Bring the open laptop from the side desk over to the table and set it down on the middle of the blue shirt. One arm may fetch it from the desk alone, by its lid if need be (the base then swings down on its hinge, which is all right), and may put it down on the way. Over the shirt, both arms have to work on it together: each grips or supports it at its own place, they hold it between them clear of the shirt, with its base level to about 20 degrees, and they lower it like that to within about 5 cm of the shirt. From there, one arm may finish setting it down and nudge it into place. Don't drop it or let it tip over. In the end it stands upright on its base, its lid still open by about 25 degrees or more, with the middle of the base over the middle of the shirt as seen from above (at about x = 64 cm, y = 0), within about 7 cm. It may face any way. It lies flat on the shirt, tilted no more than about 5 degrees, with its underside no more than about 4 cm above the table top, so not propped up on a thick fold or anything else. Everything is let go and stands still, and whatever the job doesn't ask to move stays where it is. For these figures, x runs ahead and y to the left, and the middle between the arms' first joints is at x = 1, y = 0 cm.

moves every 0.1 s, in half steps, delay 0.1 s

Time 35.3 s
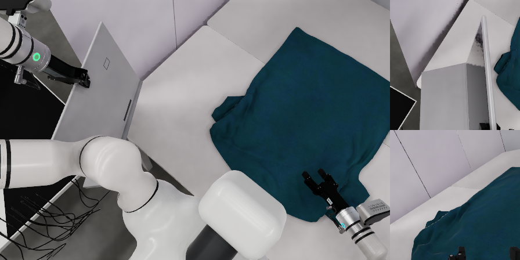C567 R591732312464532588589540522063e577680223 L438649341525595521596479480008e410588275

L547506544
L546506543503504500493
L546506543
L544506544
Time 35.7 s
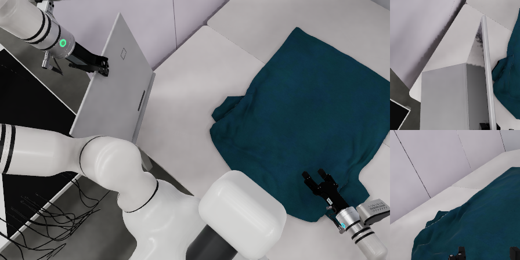C567 R591732312464532588589540522063e577680223 L448650350525595521596479479008e411584284

L544504544500502500493
Re504500489 L546502543
Re504500489 L548502543503502500493
R506500498 L550502541
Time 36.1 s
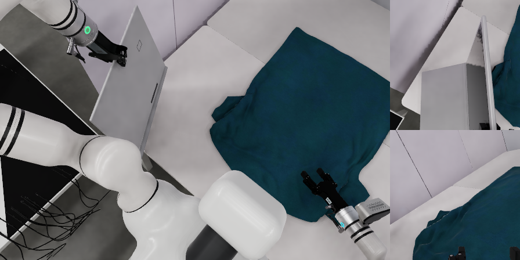C567 R590732312463531587589540523063e577680223 L457652357525595520595479478008e414581294

R504502499 L550500541
L550500539503502500493
L553500533
L556498530
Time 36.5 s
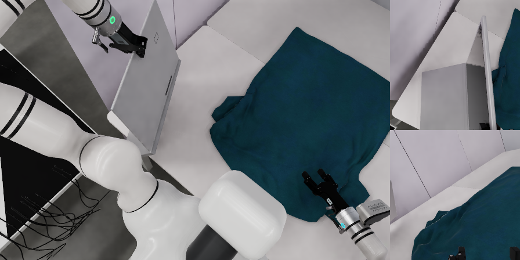C567 R590732311464532588589540522063e577681222 L467653364525595520595480478008e418579303

R489500491500506500500 L558496526
R477502480501512502500 L561494524
R451512460502520506500 L561492515
R442514452501528507500e373536420 L562492510502500499493
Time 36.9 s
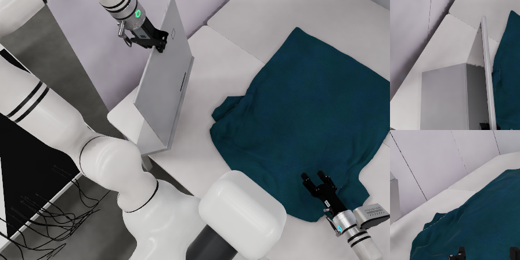C567 R589731309470531590590539517063e569684218 L479653368525595520595480478008e423579312

R454512466501518507500e417518427 L541492507
R471508459501524507500 L538492501
R463508455501528504500 L544492499
R473510460501522507500 L537492499
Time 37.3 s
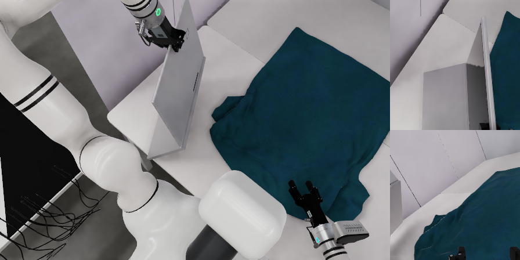C567 R578732303482528594591542505063e550688204 L488653367524595519596480480008e427579318

R480514456500526506500 L541490496504500499493
R460506458503528503500e416470438 L547490493
R473512457498522507500 L537490494
R480512456498524507500 L540488491
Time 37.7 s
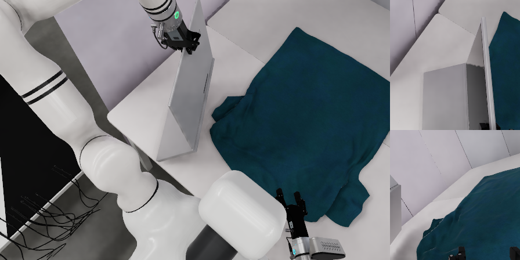C567 R570734295496527596589545491063e534684192 L496652365524595520596480480008e431580323

R459506456501526504500 L545488490504498499493
R470508463500520506500 L536490492
R478510460500524506500 L539488490
R460504458502528506500e440458483 L545488487504498499493
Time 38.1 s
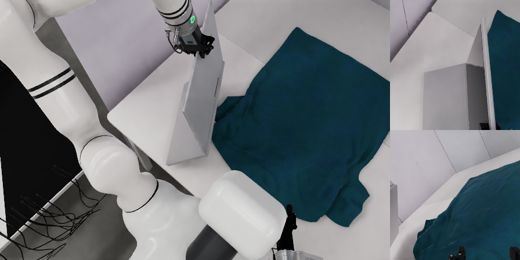C567 R563735288510526596586546479063e521678187 L503652362524595520596479481008e435580326

R467510462499520508500 L537490491
R473514457499522508500 L540488488504502499493
R459508456502528506500 L545488487504498499493
R468508467501520507500 L536488492
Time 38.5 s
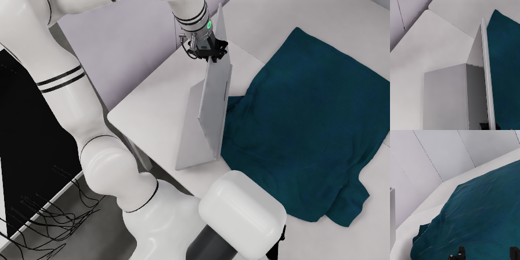C567 R556736281524525594581548466063e512671186 L511651358523595520597480484008e441579329

R482506473501516507500 L542486490506500498493
R477500477503516503500e483484499 L549486486504496499493
R481502485501510504500 L559486480
R498502491 L562486477506500498493e551486498
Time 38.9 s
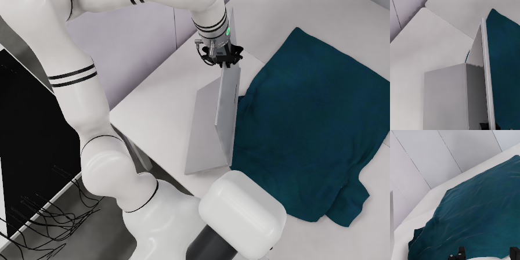C567 R550737275534525591575551458063e507667186 L519650354522595520597480485008e448579331

L560486477506498498493e553486493
Re516500478 L559484480
Re519502476 L559486482
L556488482504498499493
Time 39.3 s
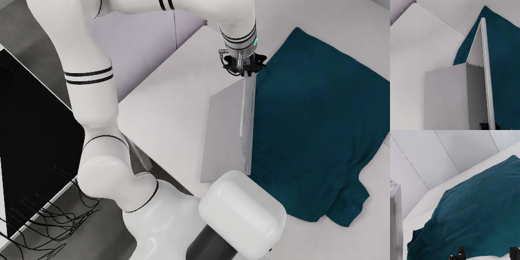C567 R550737275535525590574552457063e508667184 L531649347523595521597480487008e460577331

L555490484506496500493
L556490482506498500493
Re515502484 L556490482506498498493
Re517502480 L558490484506498498493
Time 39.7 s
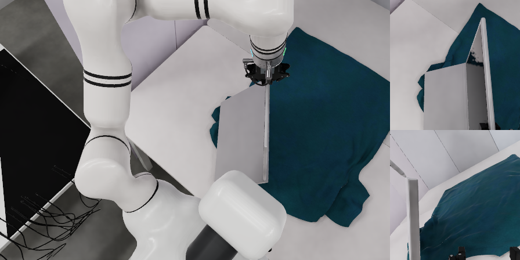C567 R550737275535525590574552457063e509667183 L542649341522595521597480489008e472577329

L558490484504498499493
L558490484504496499493
L555492484507496499493
L552492486507498499493
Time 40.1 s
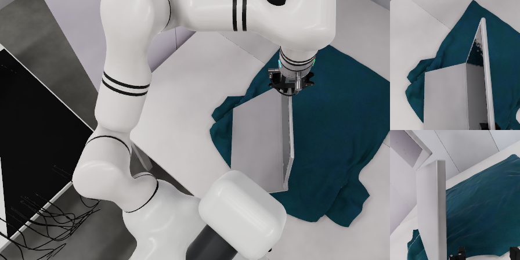C567 R550737275534525590574552457063e511667180 L553649336522595521598480491008e483578325

Re515502487 L533490498506498500493
Re518502484 L525492502
L523492501506498500493
L524492500506498498493
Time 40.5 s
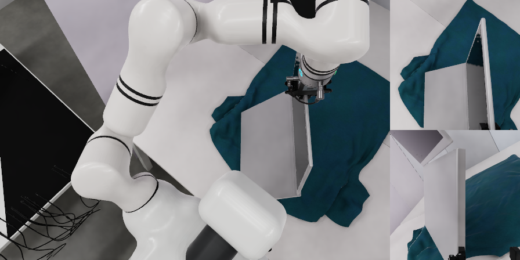C567 R550737275534525590574552457063e513668179 L560649332521595522598480492008e491579321

L518488505506498498493
L516488510506498498493
Re512502489 L514490509506498498493
Re515502487 L512490508506498498493
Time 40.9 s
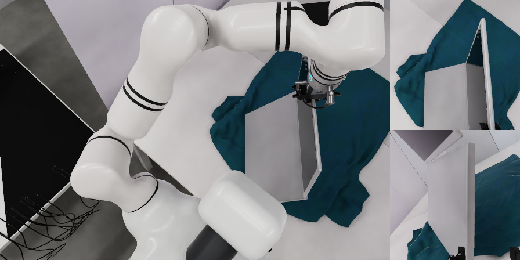C567 R550737275534525590574552457063e514668178 L564649330521595522598480492008e495580318

L512488508504498499493
L509488511504498499493
L509490511506498498493
L509490511507498499493
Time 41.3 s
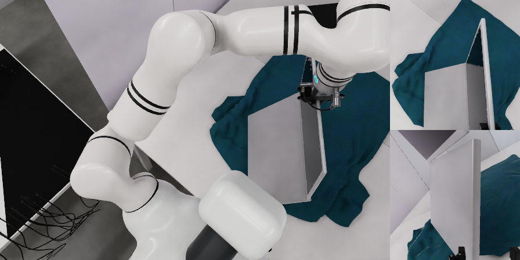C567 R550737275534525590574552457063e515668177 L566649329521595522598480493008e497581317

L511488512506498498493
Re512502492 L506488513506498498493
Re512502492 L502488514506498498493
L502488514506498498493
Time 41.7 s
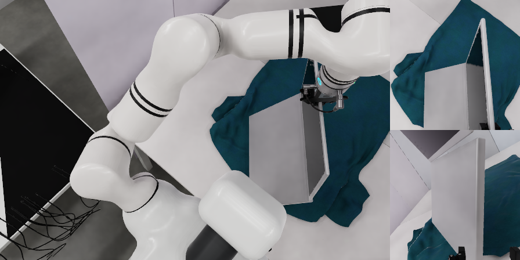C567 R550737275534525590574552457063e516668177 L567649328521595522598480493008e499581316

L500488516
L500488516
L502486517
L503486516
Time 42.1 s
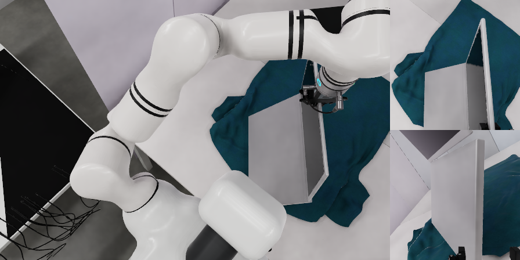C567 R550737275534525590574552457063e517668176 L567649328521595522598480493008e499581316

L503486516
L502488517
L502488517
R510502526500498497500 L500488516
R522502552500496494500 L500488516
R519496542 L502486517
